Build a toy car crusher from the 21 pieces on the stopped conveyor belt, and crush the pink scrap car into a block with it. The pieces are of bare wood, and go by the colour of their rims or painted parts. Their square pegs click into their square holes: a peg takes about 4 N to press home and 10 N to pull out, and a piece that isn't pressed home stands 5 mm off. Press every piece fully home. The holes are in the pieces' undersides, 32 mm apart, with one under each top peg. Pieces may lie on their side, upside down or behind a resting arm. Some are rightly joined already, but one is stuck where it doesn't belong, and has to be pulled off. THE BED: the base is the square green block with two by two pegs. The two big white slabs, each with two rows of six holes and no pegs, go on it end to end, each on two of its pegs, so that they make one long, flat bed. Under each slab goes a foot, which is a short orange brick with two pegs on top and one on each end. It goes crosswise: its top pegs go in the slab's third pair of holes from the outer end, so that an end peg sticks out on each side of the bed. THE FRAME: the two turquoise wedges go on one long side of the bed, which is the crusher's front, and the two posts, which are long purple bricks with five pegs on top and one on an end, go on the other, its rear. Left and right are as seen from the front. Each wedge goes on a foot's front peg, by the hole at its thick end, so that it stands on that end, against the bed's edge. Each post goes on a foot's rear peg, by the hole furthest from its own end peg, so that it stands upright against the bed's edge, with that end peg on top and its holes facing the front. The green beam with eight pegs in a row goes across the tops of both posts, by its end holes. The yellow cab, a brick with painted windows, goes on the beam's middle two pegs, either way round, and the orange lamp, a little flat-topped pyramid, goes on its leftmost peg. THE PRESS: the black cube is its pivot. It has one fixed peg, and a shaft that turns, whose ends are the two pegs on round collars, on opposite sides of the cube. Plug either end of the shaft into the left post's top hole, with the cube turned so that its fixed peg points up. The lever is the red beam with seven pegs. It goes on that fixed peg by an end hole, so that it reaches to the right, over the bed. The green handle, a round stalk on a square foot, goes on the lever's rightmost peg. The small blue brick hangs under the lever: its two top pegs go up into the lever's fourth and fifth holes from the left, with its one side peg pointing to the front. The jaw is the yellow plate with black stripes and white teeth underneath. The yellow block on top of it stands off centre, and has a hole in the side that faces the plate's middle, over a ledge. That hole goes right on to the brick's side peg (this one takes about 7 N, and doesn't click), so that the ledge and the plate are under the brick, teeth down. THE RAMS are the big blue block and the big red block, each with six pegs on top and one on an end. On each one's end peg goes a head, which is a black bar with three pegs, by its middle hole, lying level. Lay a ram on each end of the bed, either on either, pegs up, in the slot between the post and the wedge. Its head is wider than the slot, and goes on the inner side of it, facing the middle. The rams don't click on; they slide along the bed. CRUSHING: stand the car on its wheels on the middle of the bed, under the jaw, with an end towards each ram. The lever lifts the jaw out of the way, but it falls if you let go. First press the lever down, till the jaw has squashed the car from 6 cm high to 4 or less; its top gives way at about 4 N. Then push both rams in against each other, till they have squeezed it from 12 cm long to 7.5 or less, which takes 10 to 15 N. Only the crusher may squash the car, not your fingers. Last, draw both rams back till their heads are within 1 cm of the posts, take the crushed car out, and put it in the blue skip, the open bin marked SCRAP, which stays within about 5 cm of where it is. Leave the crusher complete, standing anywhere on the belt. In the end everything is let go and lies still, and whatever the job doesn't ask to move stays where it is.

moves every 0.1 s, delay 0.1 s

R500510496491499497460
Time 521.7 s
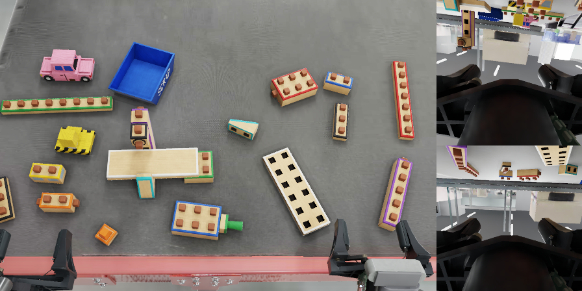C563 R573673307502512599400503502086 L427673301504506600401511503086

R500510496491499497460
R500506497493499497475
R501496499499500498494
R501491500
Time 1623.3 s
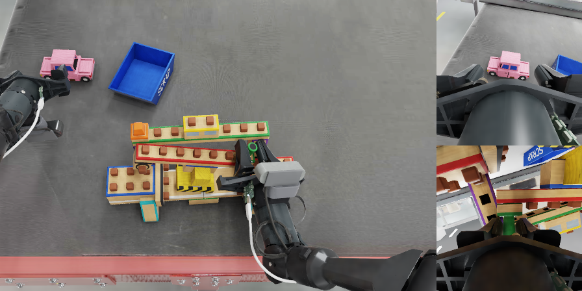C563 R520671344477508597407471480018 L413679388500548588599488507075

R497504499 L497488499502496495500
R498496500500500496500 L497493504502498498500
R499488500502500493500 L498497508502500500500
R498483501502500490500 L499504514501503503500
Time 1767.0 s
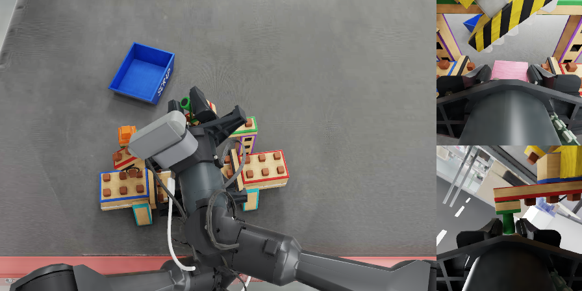C563 R491631342481515597418552476018 L496690335484543589599501517052

L503504499
L503504499
L503504499
L503504499
L502503499
L502503499
L502503499
L502503499
L502503499
L502503499
L502503499
L502503499500501500522
L502503499500501500522
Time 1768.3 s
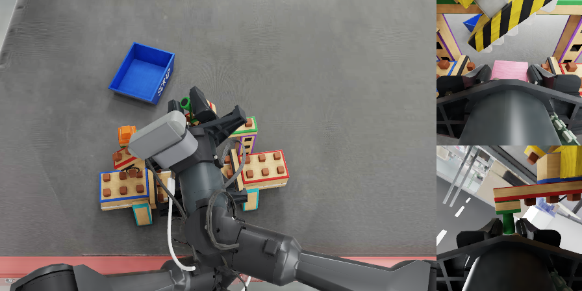C563 R491631342481515597418552476018 L496690335485543589599501517061

L501502500499502500512
L500500501499503499500
L500502501498503499500
L501503501498502498500
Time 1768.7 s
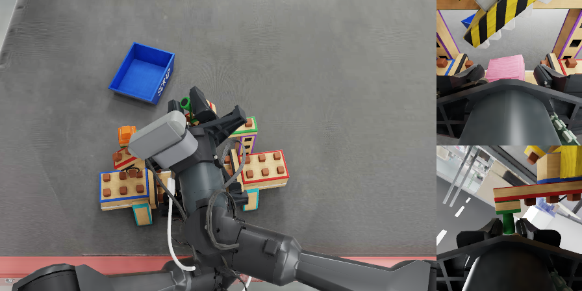C563 R491631342481515597418552476018 L497691335485544589599502516073

L501505501498502498500
L501506501498501498500
L501506501498501498500
L501506501498501498500
L501506501498501498500
L501506501498501498500
L500505501498501498500
L500505502
L500505502
L499505501
L499505501
L500505502
L499505502
L499505502
L500505501
L498503501499500498513
L496502501499500498513
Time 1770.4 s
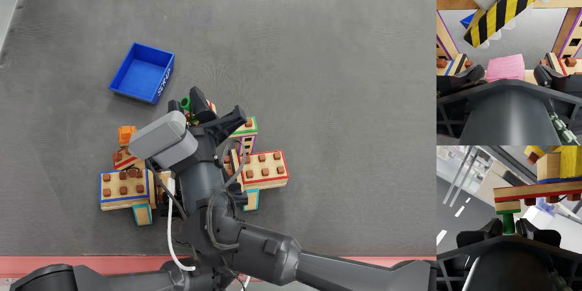C563 R491631342481515597418552476018 L497691335486544589599502514076

L496504501498500498506
L494505501
L496505501
L497506501
